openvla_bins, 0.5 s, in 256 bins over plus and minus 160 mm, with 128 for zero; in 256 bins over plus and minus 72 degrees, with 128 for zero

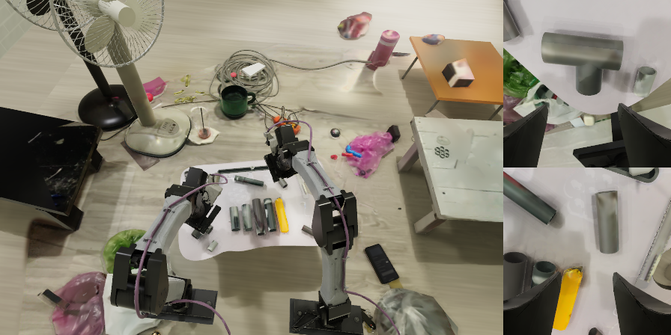R 108 36 1045, -17 21 96, 91 -33 24, 51. L -193 196 947, 1 37 93, 86 46 -20, 70. Camera 985, 2 -55 -84

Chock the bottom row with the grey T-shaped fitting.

133 127 148 128 126 124 148 128 127 128 129 128 128 205
